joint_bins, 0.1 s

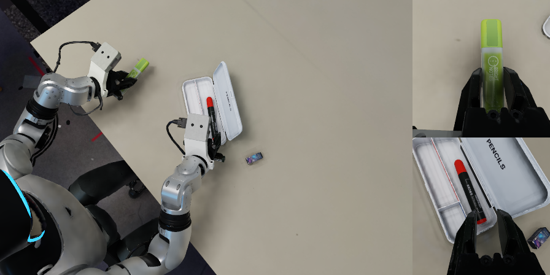R joints -51 -14 24 -3 16 71 6, 391 -15 73, 69 39 -62, 62 -76 21, 24. L joints -14 37 23 -20 -81 73 44, 314 254 55, 74 8 -67, 21 -97 11, 25. Camera 258 -165 857, 14 19 -97, 79 -62 -1

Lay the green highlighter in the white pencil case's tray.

136 131 120 120 128 132 121 69 114 114 120 134 132 120 147 0
